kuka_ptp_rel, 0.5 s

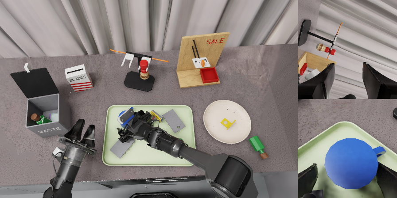R joints 53 105 -70 -27 10 31, 335 89 27, 53 54 -65, 70 -71 -1, 87. L joints -30 37 -20 -42 -22 -72, 258 201 207, 96 -29 4, 7 38 92, 44. Camera 17 -8 848, 46 0 -89, -3 -100 -2

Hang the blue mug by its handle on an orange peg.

R: PTP_REL {A1 -0.16, A2 0.02, A3 -0.11, A4 2.55, A5 0.15, A6 -2.26}
R: GRIP(54.5)
L: GRIP(45.1)
